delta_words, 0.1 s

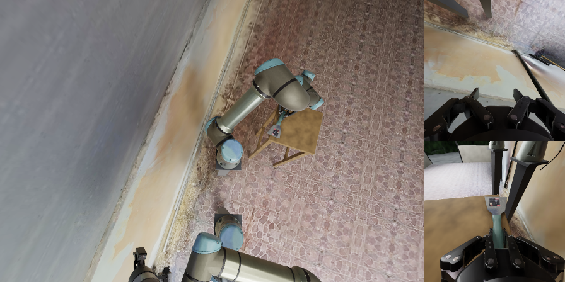R 487 1282 503, -31 75 -58, -88 -1 47, 26. L -280 805 -267, -50 87 0, -3 -2 -100, 87. Camera 1302, 0 97 25, 100 0 0

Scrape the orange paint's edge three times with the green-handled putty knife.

R up 7 tipaway 0 close 26 L open 1
